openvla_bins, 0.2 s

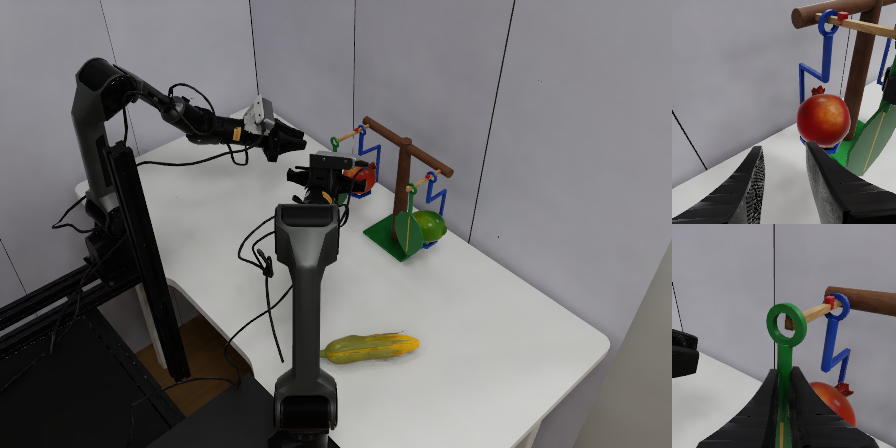R -4 -138 1409, 23 -66 72, 97 15 -17, 8. L -83 -189 1482, 94 9 33, 19 67 -72, 30. Camera 1080, 0 -74 -68

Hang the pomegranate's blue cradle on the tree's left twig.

130 127 129 128 128 128 0 128 128 128 128 128 128 77
